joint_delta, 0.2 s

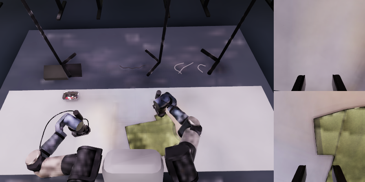R joints -65 -40 43 -69 -55 78 14, 447 -189 81, 8 3 -100, -93 -36 -9, 37. L joints -8 71 -1 -117 64 85 48, 254 376 139, 0 0 -100, 21 -98 0, 39. Camera -122 -25 1336, 53 1 -85, -1 -100 -1

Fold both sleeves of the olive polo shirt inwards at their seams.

R498502501503500501499501 L500500500500500500500501
